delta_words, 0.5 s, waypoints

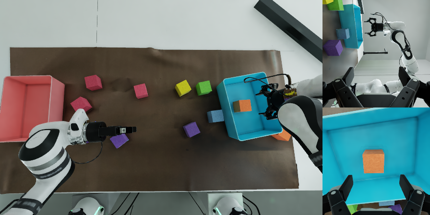R 479 615 100, 0 100 0, 6 0 -100, 88. L -84 508 -15, 100 1 6, 1 -100 0, 88. Camera 772, 3 99 13, 100 -3 0

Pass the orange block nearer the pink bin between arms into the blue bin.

done
